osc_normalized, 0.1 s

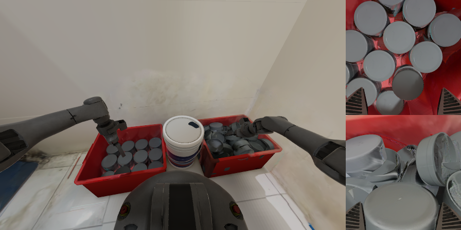R 640 -483 286, 53 -4 -85, -6 -100 1, 119. L 458 385 368, 0 0 -100, -72 -69 0, 119. Base. Camera 41 26 983, 79 0 -62, 0 -100 -1

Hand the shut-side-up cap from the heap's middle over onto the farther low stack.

[-0.011, -0.003, -0.010, 0.000, 0.000, 0.000, -0.88, 0.000, 0.000, 0.000, -0.003, 0.003, 0.002, -1.00, 0.000, 0.000, 0.000]
